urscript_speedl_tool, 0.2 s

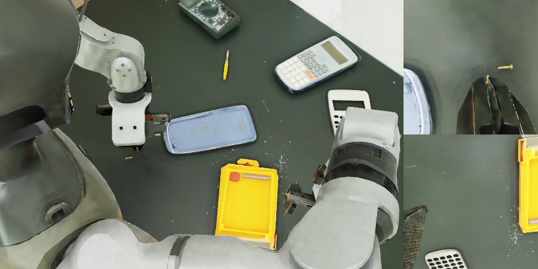R 168 585 190, 0 100 -2, -96 0 29, 81. L -113 668 345, 1 94 -34, -100 -2 -8, 1. Camera 695, 0 88 48, 100 0 0

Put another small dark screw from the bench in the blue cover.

speedl(in_tool([0.000, 0.000, 0.000, 0.00, 0.00, 0.00]), a=5) # right
rq_move(0) # right
speedl(in_tool([-0.001, -0.002, 0.000, 0.00, 0.00, 0.00]), a=5) # left
rq_move(255) # left
